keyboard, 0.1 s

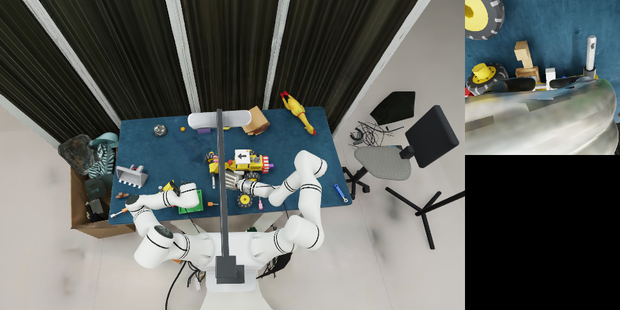R -19 1256 504, 2 94 35, -99 -3 15, 19, tips -5 92 118, -20 110 146, -18 82 83, -33 77 73, -53 77 67. L -287 1222 468, -76 21 62, 17 98 -12, 35, tips -4 89 140, 14 120 160, 19 77 104, 39 77 99, 54 76 80. Camera 1356, 0 89 45, 100 0 0

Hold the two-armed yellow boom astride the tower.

R> z5 L> a7 f20 w4 q1 x3
